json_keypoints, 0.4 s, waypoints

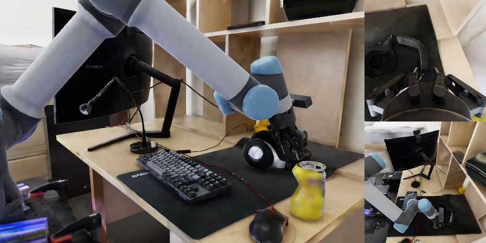R 759 -289 83, 43 -11 -90, -26 -97 -1, 44. Camera -11 -691 344, 62 75 -20, 77 -64 -1
{"arm": {"points": [708.1, -276.0, 190.4, 767.6, -257.7, 82.9, 751.0, -319.6, 82.3]}}

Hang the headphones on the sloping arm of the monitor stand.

{"arm": {"points": [733.6, -279.8, 140.7, 793.4, -261.6, 33.4, 776.8, -323.7, 32.9]}}
